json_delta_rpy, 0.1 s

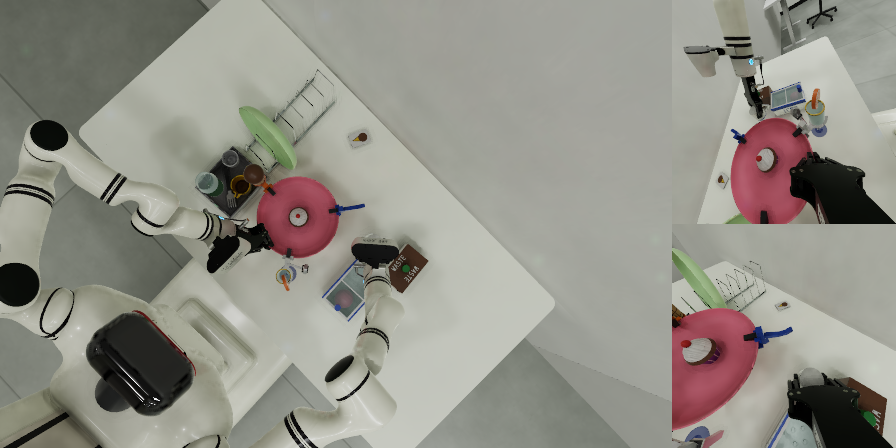R 474 -155 76, 38 31 -87, 63 -77 0, 46. L 299 30 121, 27 -51 -82, -93 7 -36, 4. Camera 368 -105 1354, 6 4 -100, 68 -73 1

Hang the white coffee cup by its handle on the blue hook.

{"right": {"position": {"x": 2.0, "y": 0.0, "z": 1.1}, "rotation": {"roll": 1.6, "pitch": 0.0, "yaw": -1.7}, "grip": 0.52}, "left": {"grip": 0.00}}
